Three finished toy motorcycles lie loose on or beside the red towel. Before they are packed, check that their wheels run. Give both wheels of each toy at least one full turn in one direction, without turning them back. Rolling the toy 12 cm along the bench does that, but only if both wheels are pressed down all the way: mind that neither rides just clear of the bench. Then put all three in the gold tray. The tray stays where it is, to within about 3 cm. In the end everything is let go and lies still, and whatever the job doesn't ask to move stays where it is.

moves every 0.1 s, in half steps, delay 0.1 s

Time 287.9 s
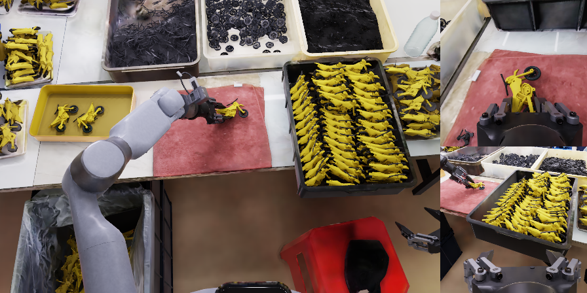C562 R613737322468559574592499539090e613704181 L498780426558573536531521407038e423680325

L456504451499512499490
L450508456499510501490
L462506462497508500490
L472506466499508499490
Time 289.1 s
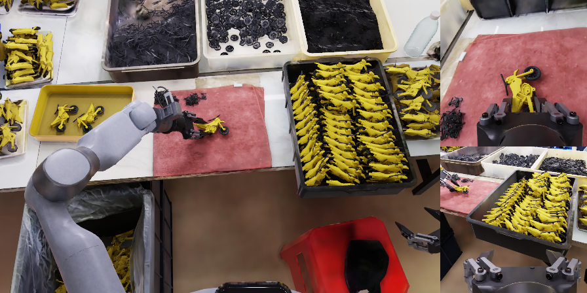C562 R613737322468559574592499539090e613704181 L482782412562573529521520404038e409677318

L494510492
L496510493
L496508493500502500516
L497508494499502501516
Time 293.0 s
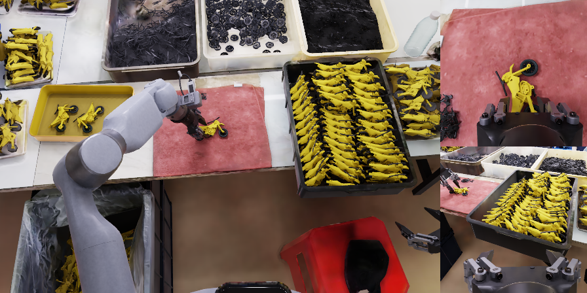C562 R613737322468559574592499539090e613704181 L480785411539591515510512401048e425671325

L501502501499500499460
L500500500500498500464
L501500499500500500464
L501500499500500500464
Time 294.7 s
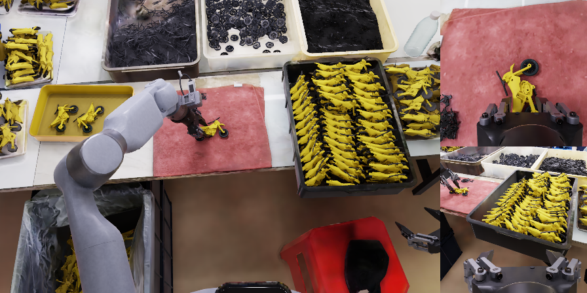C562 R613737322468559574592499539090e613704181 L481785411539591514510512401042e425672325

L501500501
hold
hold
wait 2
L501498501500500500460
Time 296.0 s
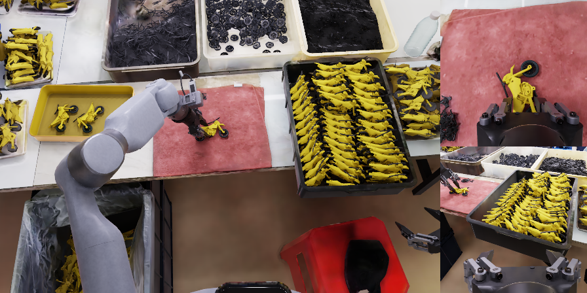C562 R613737322468559574592499539090e613704181 L481785411539591514510512401038e426671325

L500486500
L500492500
hold
hold
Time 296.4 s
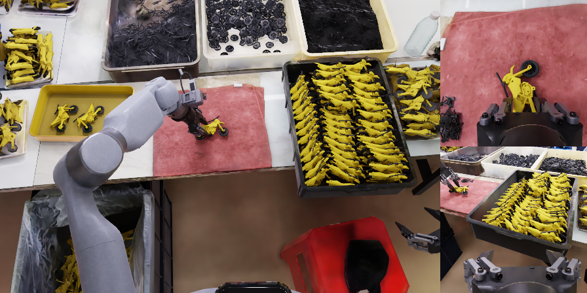C562 R613737322468559574592499539090e613704181 L481783411539591515510512401038e425670325

hold
L500494497
L497488497503500500490
L489480489513500501490
L480476483523502503490
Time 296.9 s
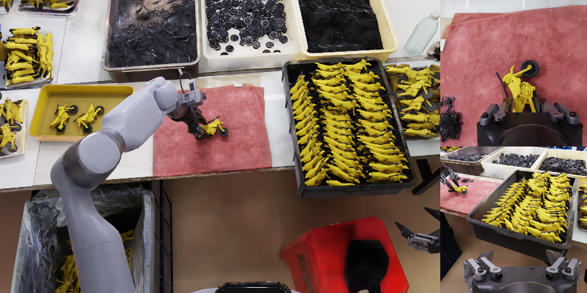C562 R613737322468559574592499539090e613704181 L481782411539591517510514402038e423668324

L474478466527504504490
L473482459533504504490
L472488452535504504490
L472490449534504506490
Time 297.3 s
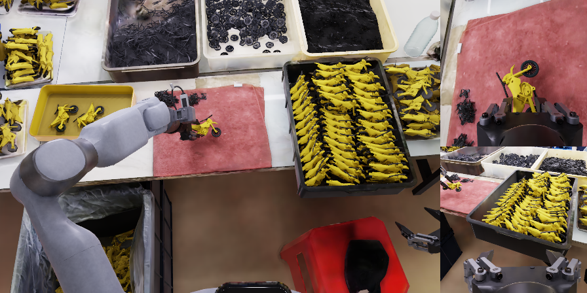C562 R613737322468559574592499539090e613704181 L474777407536585538508537408038e409659315

L472492449534504506490
L473492453535504504490
L470498451535504504490
L469498452535504504490e446522458
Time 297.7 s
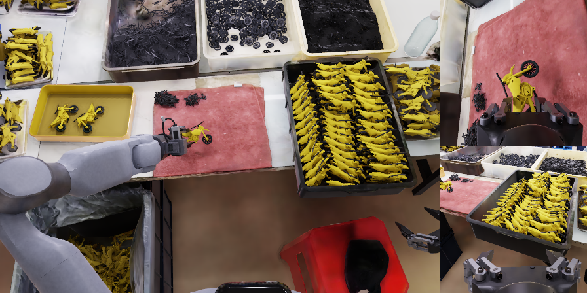C562 R613737322468559574592499539090e613704181 L466774399533571562504565424038e396658305

L469500452534502506490e449530461
L469504455535502504490
L470506453534504503490
L465510453533502504490
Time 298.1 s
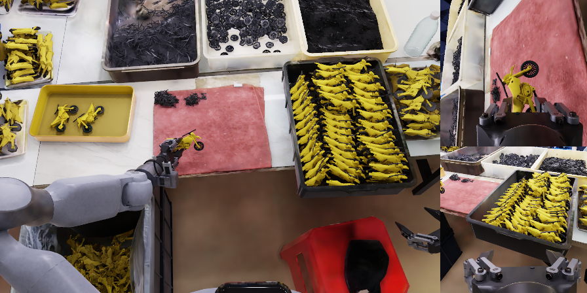C562 R613737322468559574592499539090e613704181 L459772392533552579499583445038e387664298

L465510456534502506490
L466514455534502506490
L463516455535500504490
L463518458534502506490
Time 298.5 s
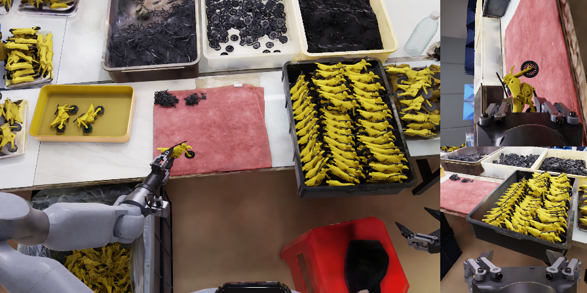C562 R613737322468559574592499539090e613704181 L453771385532533589496594467038e383673295

L470526468527502504490
L479528476521500504490
L491528486511500503490
L501526493
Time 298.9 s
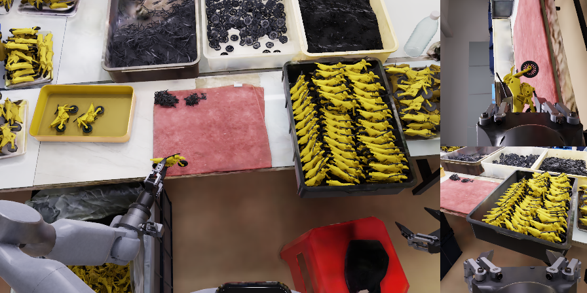C562 R613737322468559574592499539090e613704181 L448776379532517593493599485038e382684295

L504518499
L503510500
L499514496499500501490e513500516
L496520493497498503490e514498517
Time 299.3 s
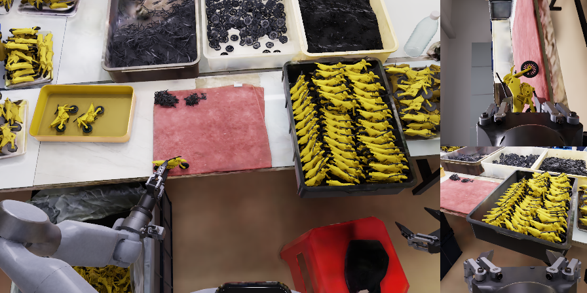C562 R613737322468559574592499539090e613704181 L449778379533515593493599487038e384687297

L497524492494500503490
L496526490493500504490
L493528490493500504490
L493530487493498504490
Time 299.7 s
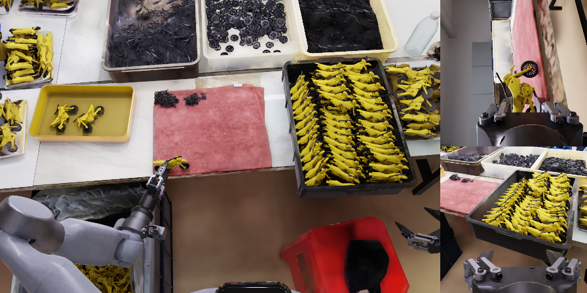C562 R613737322468559574592499539090e613704181 L449778379532515593493599487038e385687299

L493528487492498503490
L491528489492498503490
L490528487492500503490
L490528487492500503490
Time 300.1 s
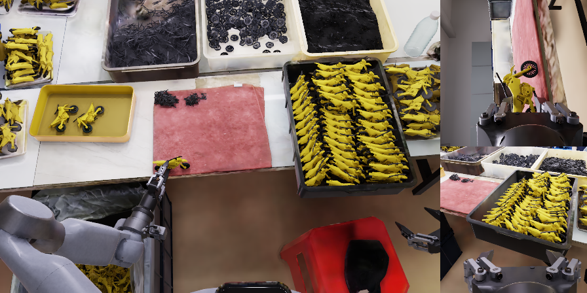C562 R613737322468559574592499539090e613704181 L450778379532515593493599487038e386687299

L491528489493498504490
L491528489493498504490
L491528489493498501490
L490528487493500501490
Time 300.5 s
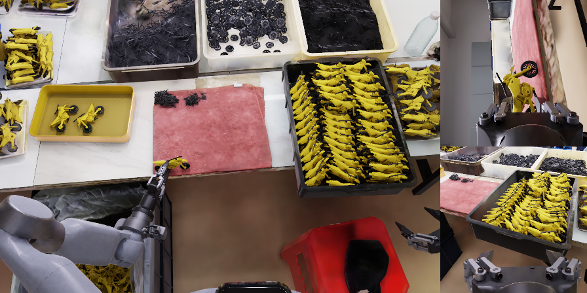C562 R613737322468559574592499539090e613704181 L450778379532515593493599486038e386687299

L490528487493500504490
L490528487493498504490
L490528487493498504490
L489528489493498504490
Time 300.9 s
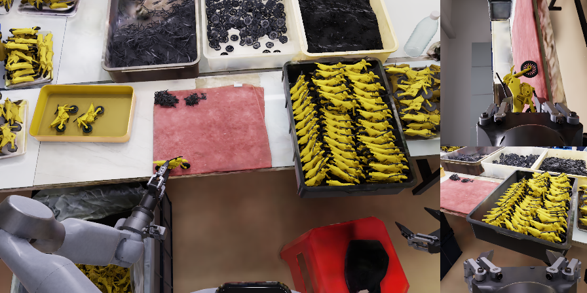C562 R613737322468559574592499539090e613704181 L450778379533515593493599487038e386687299

L489528489493498504490
L489528489492498503490
L503530489493498501490
L516534490492500500490
L541534493492500500490
L554534491492500503490
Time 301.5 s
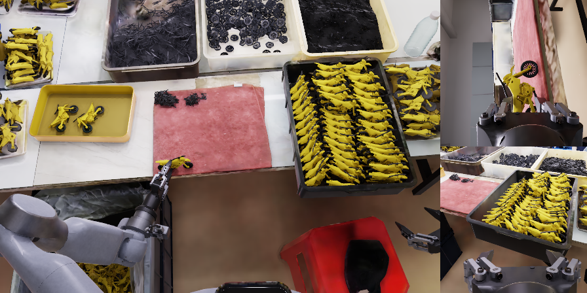C562 R613737322468559574592499539090e613704181 L453778380533514593494599487038e387688301

L562534491490500504490
L562536489489498503490e547516541
L564536487490500501490e552516544
L562536486490502504490
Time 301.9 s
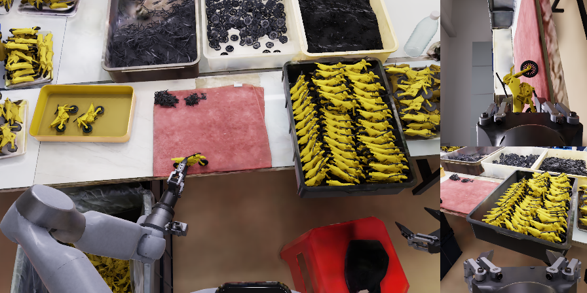C562 R613737322468559574592499539090e613704181 L467778381532514594494599487038e394691308

L534536486490500504490
L525536486490500501490
L528536486492498503490e538508527
L530536487490498504490e545504531
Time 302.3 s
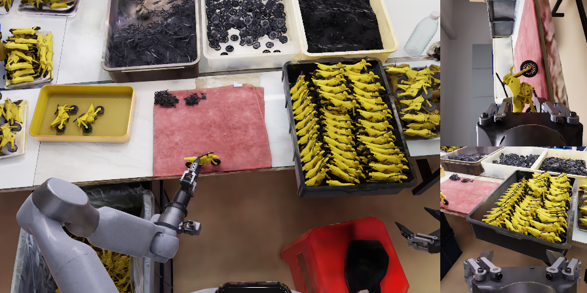C562 R613737322468559574592499539090e613704181 L476778382532514594494599487038e400693312

L523536486490502504490
L510536487490500504490
L507536487490498504490
L507536487490498504490e533500518
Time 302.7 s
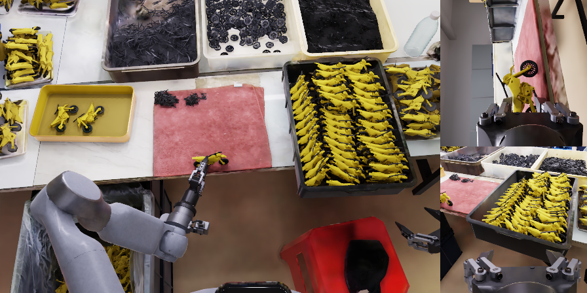C562 R613737322468559574592499539090e613704181 L482778382533515593494599486038e407693317

L506536486490500504490e535498521
L506536486492500506490
L501536487493498504490
L499536487493498504490
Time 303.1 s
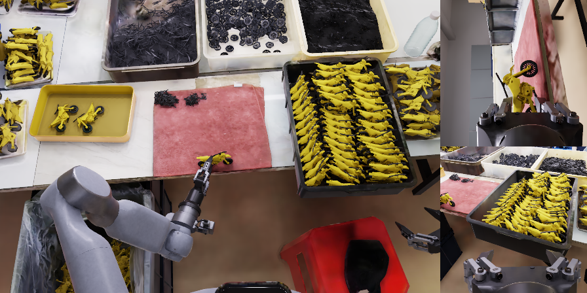C562 R613737322468559574592499539090e613704181 L485778382533515593494599486038e411693319

L494536486490500504490e518498510
L489534486490498504490e514496508
L487534484490498504490
L487534484490498504490
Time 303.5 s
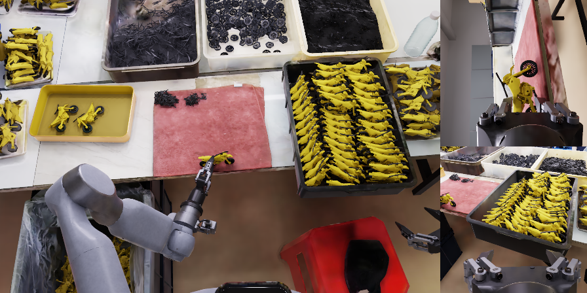C562 R613737322468559574592499539090e613704181 L486778383533515593494599486038e413692320

L487536484490498504490
L489536486490500504490
L487536484492500506490
L487536484492498506490
L489536486492498506490
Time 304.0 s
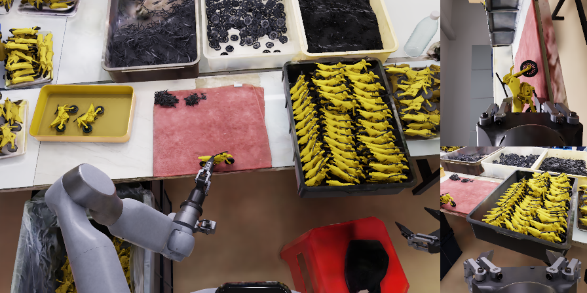C562 R613737322468559574592499539090e613704181 L486778383533515593494599486038e414692321

L489536486492498503490
L499500493496500501490
L510466499500500500490
L503470503499498499490
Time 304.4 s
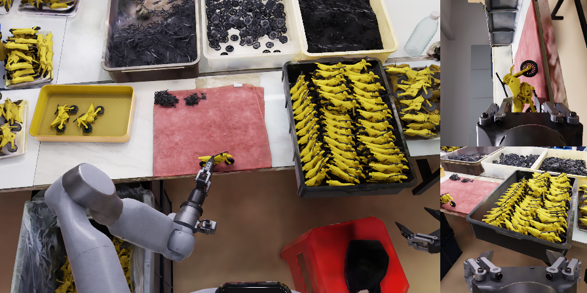C562 R613737322468559574592499539090e613704181 L486778382532516593493599486038e413691320

L493480510497498494490
L463492517489490492490
L445488524484484490490e475456489
L439484530483484486490e472448486
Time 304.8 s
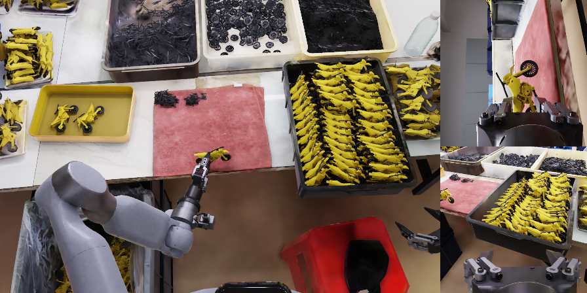C562 R613737322468559574592499539090e613704181 L480774385526521594500598478038e409685319

L441484531483484486490
L448488524486486492490
L453486524486486489490
L444486528483484486490
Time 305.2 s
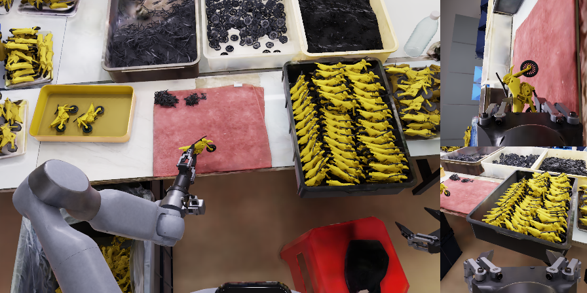C562 R613737322468559574592499539090e613704181 L470773390519530593510594468038e404677315

L451484527487486490490
L451484527487486490490
L446488528483484486490
L449484528489486489490e479466476
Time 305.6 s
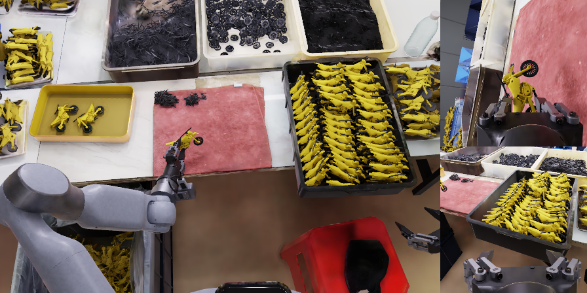C562 R613737322468559574592499539090e613704181 L459772395512540591522588458038e398670310

L449482531489486489490
L439488530483484489490
L445482530487486490490
L448480533487486490490
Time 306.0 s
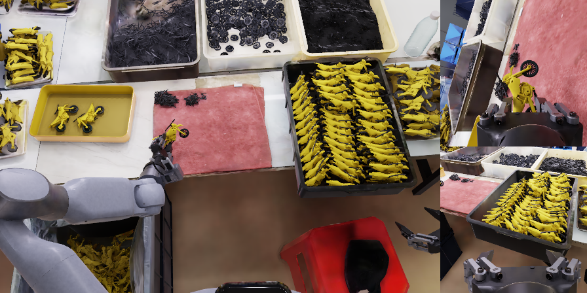C562 R613737322468559574592499539090e613704181 L447770400506550586534580451038e393664304

L439486533484482487490
L446480534490484490490
L446484531487486490490
L439486533483484489490
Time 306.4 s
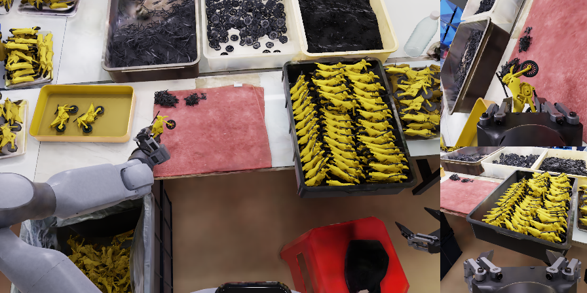C562 R613737322468559574592499539090e613704181 L437769405502560580546571446038e390660300

L441480534489484492490
L444482534487484490490
L438486531484482487490
L442480535490484490490
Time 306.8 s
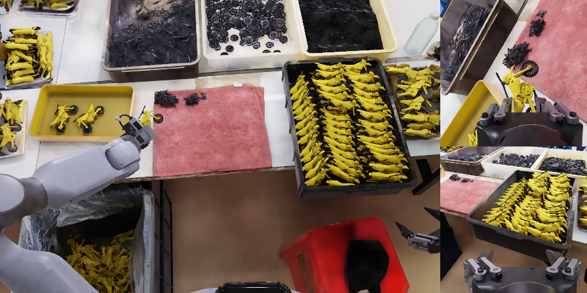C562 R613737322468559574592499539090e613704181 L426768409498569572558559444038e388657297

L442488533487486490490
L436494533483484489490
L441488534489484492490
L444496534489484492490
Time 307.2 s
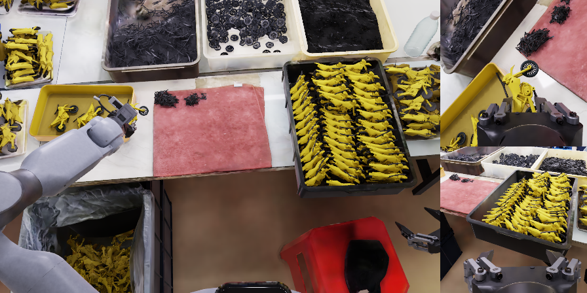C562 R613737322468559574592499539090e613704181 L414766415497577563568548445038e389656298

L438510531483484489490e530498532
L441506531486486492490e533496532
L439516530489486494490
L443536526487484493490
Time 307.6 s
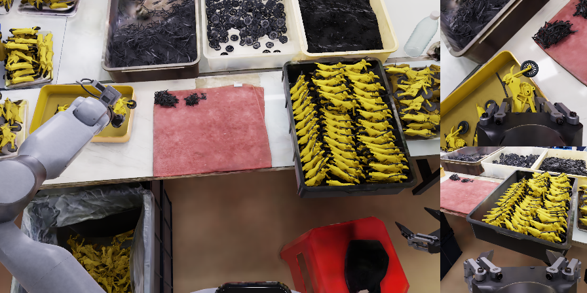C562 R613737322468559574592499539090e613704181 L405768420498584554577536447038e394657303

L451534521489486494490
L468530518493492496490
L477532514497494497490
L483536509496496499490e524518524
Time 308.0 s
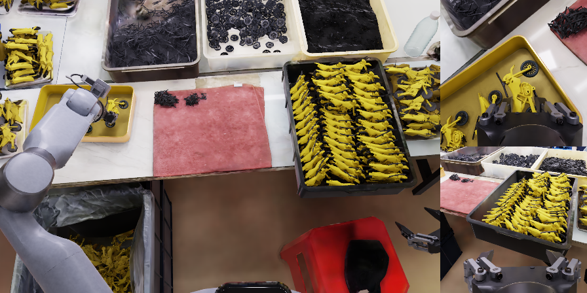C562 R613737322468559574592499539090e613704181 L397775424498588548583529452038e399663309

L489526506e524510521
L489518506
L490518501
L497520500
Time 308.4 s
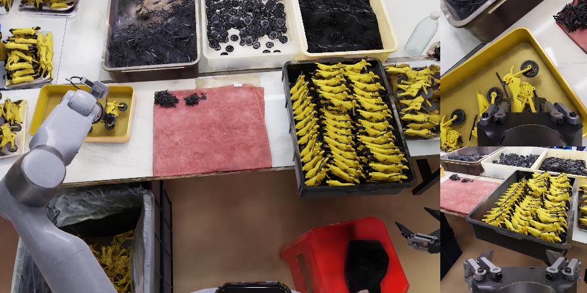C562 R613737322468559574592499539090e613704181 L395780425498589546583527452038e402666312

L499516501
L499514501
L500512503
L500512503e513502510
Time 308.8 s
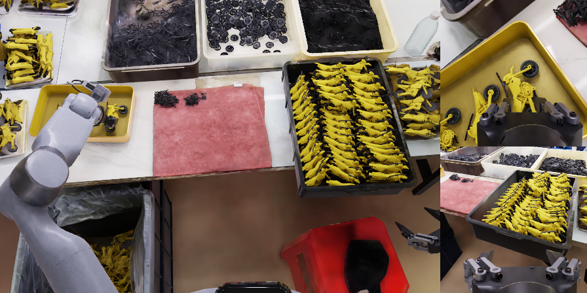C562 R613737322468559574592499539090e613704181 L395784424498589546583527452038e402668313

L500506503500498500515e511498508
L496502501500500503515
L496498501501500501512
L496498501
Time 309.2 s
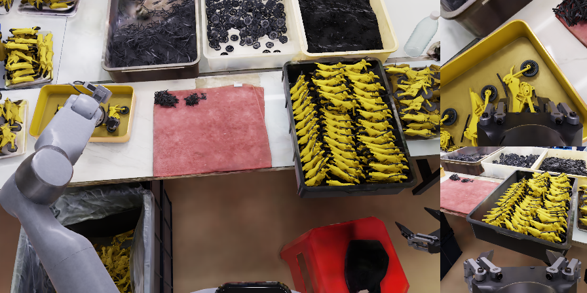C562 R613737322468559574592499539090e613704181 L395785424498589546584527452050e403668314

L496498501
L496498501
L497498503
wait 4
L497496497
L499490496
L499474490
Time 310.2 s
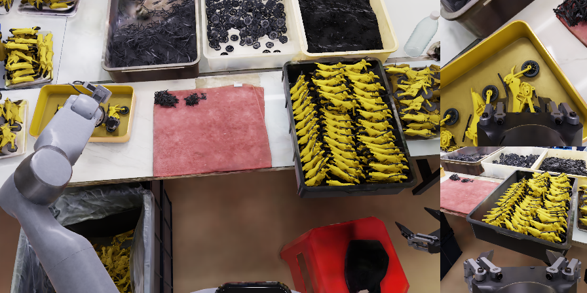C562 R613737322468559574592499539090e613704181 L395784424498589546584527452051e403667313

L499460484
L501440482500500500518
L504428479499500499518
L504416482500500500512
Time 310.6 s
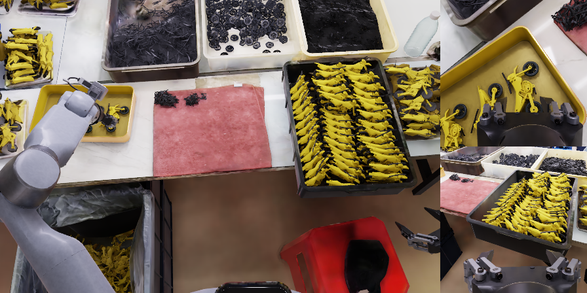C562 R613737322468559574592499539090e613704181 L395775421497589546584527453062e400660309

L504414482e499432470
L506422483e506438475
L503432483
L504456487
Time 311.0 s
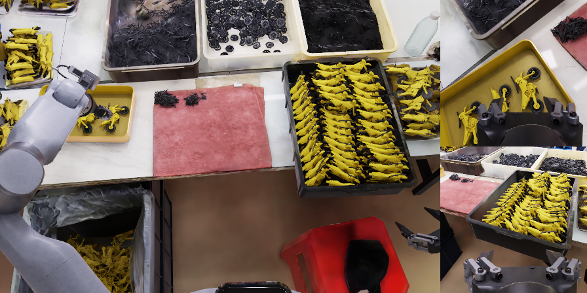C562 R613737322468559574592499539090e613704181 L395758418497588547584528453069e400648304

L506474492
L503492492e511484500
L503500494e513488504
L501502496
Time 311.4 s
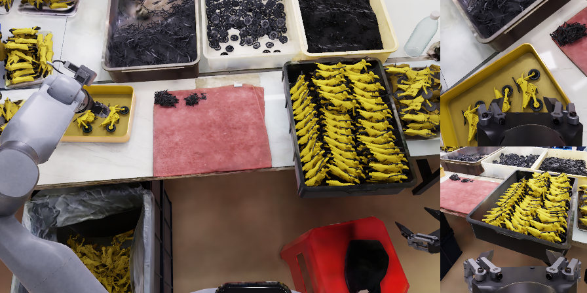C562 R613737322468559574592499539090e613704181 L395753417497588547584528453069e400644302

L504502496
L506500497
L504502499
L504502499
L504502499
L504502499
L504502499
hold
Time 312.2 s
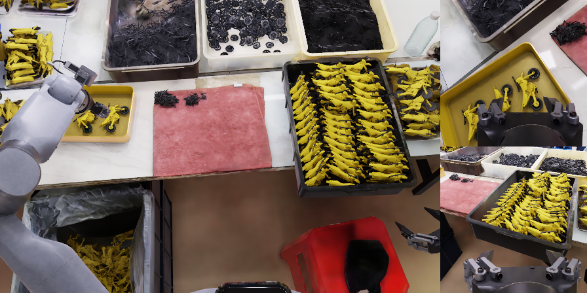C562 R613737322468559574592499539090e613704181 L395753417497589546584528453069e401643302

hold
hold
hold
hold
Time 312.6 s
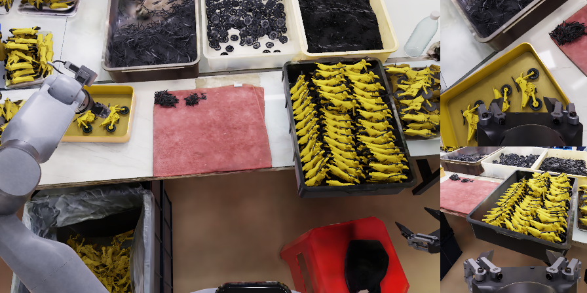C562 R613737322468559574592499539090e613704181 L395753417497589546584527453069e401643302

hold
hold
hold
hold
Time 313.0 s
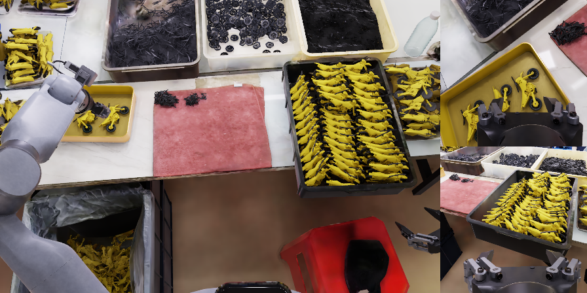C562 R613737322468559574592499539090e613704181 L395753417497589546584527453069e401643302

hold
hold
hold
hold
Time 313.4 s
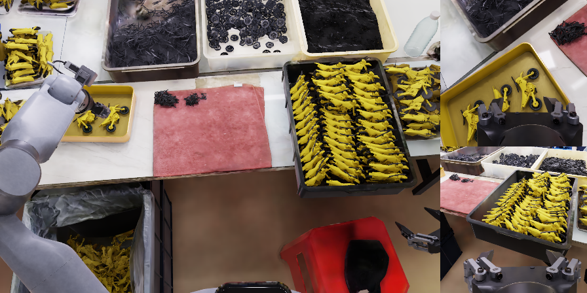C562 R613737322468559574592499539090e613704181 L395753417497589546584527453069e401643302

done
